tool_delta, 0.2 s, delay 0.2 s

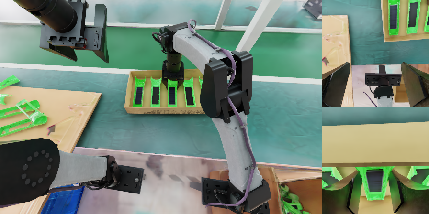R 42 505 382, 2 99 10, 100 -1 -5, 42. L -194 237 283, 5 90 44, 99 0 -11, 87. Camera 549, -2 88 47, 100 2 0

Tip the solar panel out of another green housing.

R507500446506512500458 L500500500
